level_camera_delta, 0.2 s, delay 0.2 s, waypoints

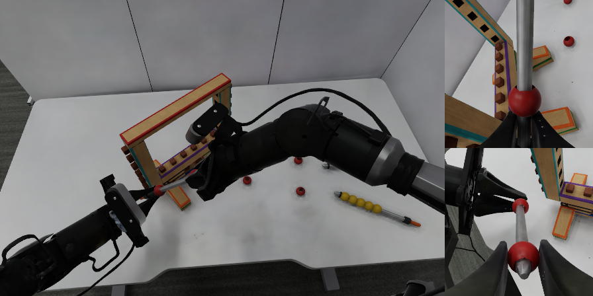R -50 440 228, -70 71 9, 42 29 86, 23. L -152 538 236, 53 48 70, 45 54 -71, 10. Camera 704, -1 84 54, 100 1 0

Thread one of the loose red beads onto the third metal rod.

R499502500499500501515 L500500500501500499490
